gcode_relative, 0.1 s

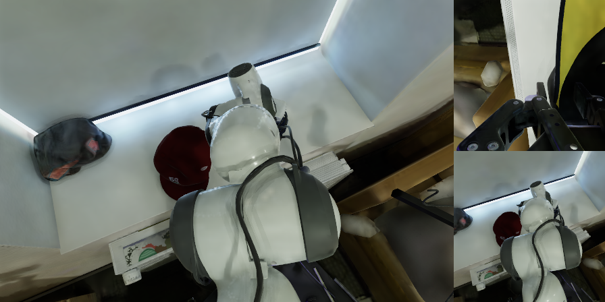R 412 -453 59, -40 -15 -90, 87 -37 -33, 36. Camera 224 -66 900, 30 -26 -92, -66 -75 0

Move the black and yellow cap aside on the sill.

G91 G1 X0.0 Y0.0 Z0.0 A0.0 B0.0 C0.0 S36.4
